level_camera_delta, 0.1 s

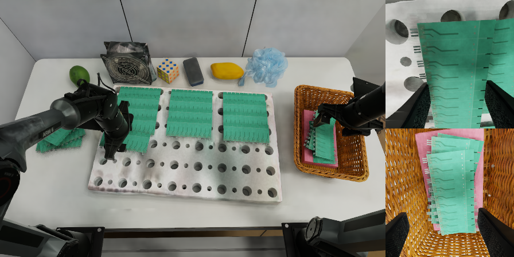R 389 615 314, -14 98 11, 95 17 -25, 79. L -197 654 294, 1 100 6, 15 -6 99, 60. Camera 730, 0 89 45, 100 0 0

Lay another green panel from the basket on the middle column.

R507510495502492500501 L509502499504489499495
